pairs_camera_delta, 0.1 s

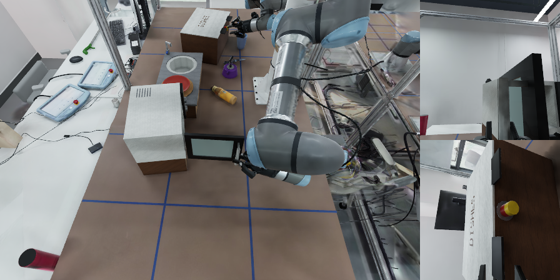R 140 -755 1478, -77 -16 61, 41 61 68, 40. L 111 78 914, -96 -28 -8, 19 -81 56, 24. Camera 1014, 0 -58 -82

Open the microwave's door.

R: grip=-1 | L: position x=-1 y=+3 z=-4 rotation rx=+0.2 ry=+0.2 rz=+0.8 grip=+1
